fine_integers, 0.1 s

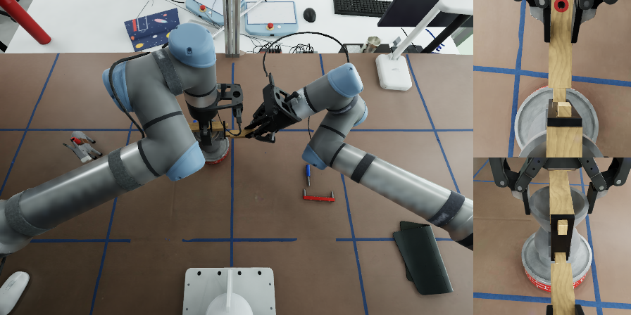R 535 -64 109, -4 69 -72, 100 6 0, 25. L 525 70 137, -1 5 -100, -100 -9 0, 81. Camera 227 -15 696, 35 -1 -94, -1 -100 1
53502,-6362,10893,-17158,-18148,-6910,2498,52509,6969,13676,-22925,21026,594,8074

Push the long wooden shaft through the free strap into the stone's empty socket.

53430,-5861,10771,-17182,-18147,-6909,0,52507,6975,13674,-22936,21038,609,4017
